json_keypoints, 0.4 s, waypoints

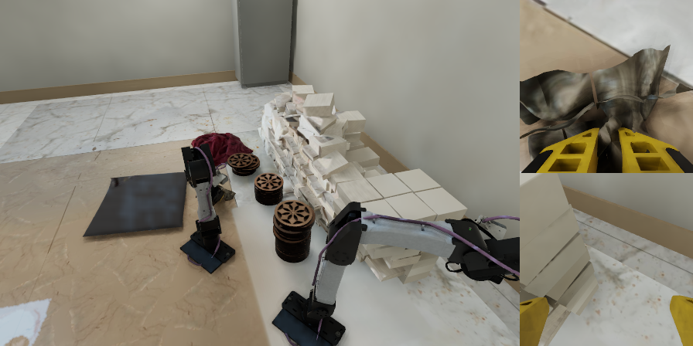R 271 -516 299, 84 0 -54, -2 -100 -3, 94. L 213 411 22, 58 -4 -81, -5 -100 1, 12. Camera -453 -394 919, 62 51 -60, 63 -77 -1
{"right": {"points": [170.4, -515.4, 363.9, 272.7, -458.5, 300.9, 270.2, -572.8, 297.6]}, "left": {"points": [143.5, 415.3, 120.0, 212.3, 394.8, 22.5, 214.0, 427.2, 22.2]}}

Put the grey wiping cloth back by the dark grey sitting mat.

{"right": {"points": [170.3, -515.2, 364.1, 272.7, -458.3, 301.1, 270.3, -572.7, 297.8]}, "left": {"points": [143.4, 415.2, 119.6, 211.3, 377.6, 22.0, 214.6, 445.5, 21.8]}}
